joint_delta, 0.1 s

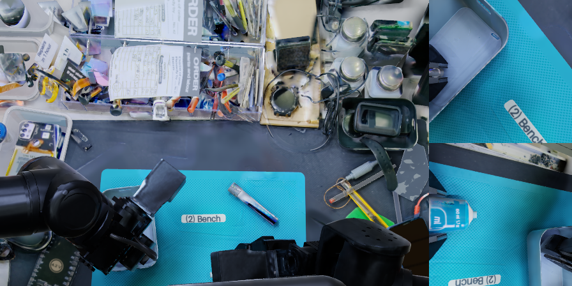R joints -13 -43 73 -126 3 55 29, 186 -32 18, -1 47 -89, 100 3 1, 44. L joints -59 43 -107 -108 111 46 50, 238 146 17, 1 0 -100, -66 -75 -1, 11. Camera 132 16 1118, 24 -1 -97, -5 -100 0

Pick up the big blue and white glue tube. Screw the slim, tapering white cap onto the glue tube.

R503498497502494491501456 L500500500500500500500489
